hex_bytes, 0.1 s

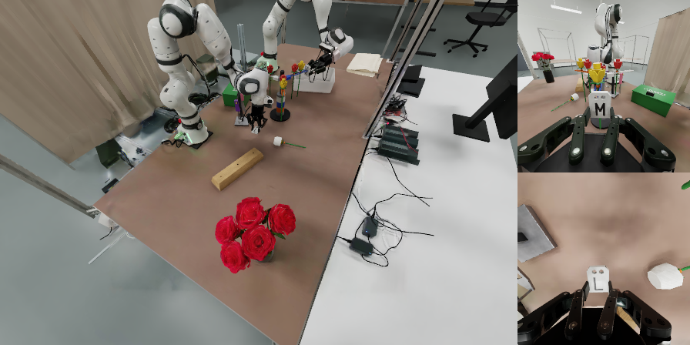R -56 816 951, -13 96 -25, 89 1 -46, 43. L 299 630 1288, -83 27 -48, -50 0 86, 43. Camera 882, -4 80 60, 100 5 0

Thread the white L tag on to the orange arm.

7FD7FC803800800800F72800800800800800800F68
